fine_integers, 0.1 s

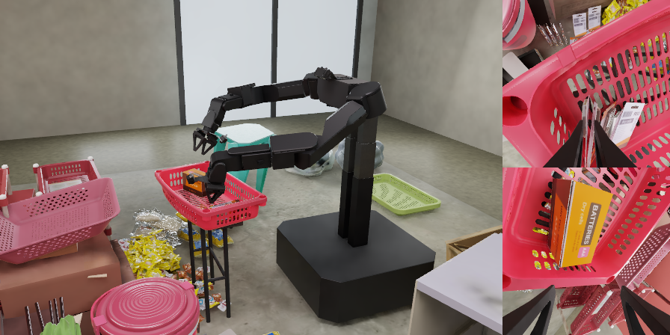R 589 -214 169, 50 18 -85, 64 58 50, 69. L 639 178 99, 12 -26 -96, -17 -96 24, 11. Camera 1013 1695 797, -31 -89 -34, -94 33 0
58919,-21354,16949,11521,24345,5535,6895,63852,17793,9876,28698,-2231,2073,1140

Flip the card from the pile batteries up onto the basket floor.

58923,-21363,16940,11520,24345,5519,6970,63864,17779,8831,28687,-2352,2038,1204
